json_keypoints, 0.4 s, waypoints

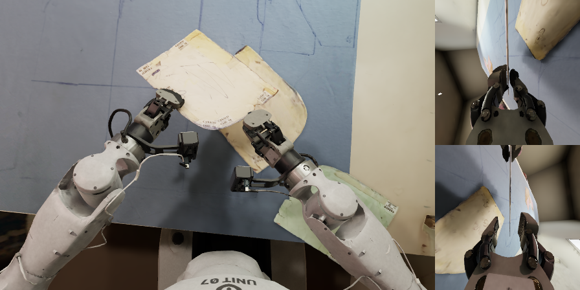R 378 -40 157, 72 64 -27, 46 -15 87, 42. L 432 128 160, 73 -49 -47, -46 15 -88, 2. Camera 300 -2 865, 4 4 -100, 0 -100 -4
{"right": {"points": [292.1, -117.4, 188.8, 363.7, -35.5, 129.3, 392.6, -44.9, 183.8]}, "left": {"points": [343.8, 186.6, 216.2, 426.9, 129.3, 150.4, 436.9, 126.0, 169.5]}}

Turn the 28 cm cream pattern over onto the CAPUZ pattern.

{"right": {"points": [313.9, -98.9, 182.2, 395.3, -19.7, 142.2, 404.5, -22.8, 159.7]}, "left": {"points": [343.9, 186.6, 215.9, 427.6, 129.0, 151.3, 436.7, 126.1, 168.9]}}
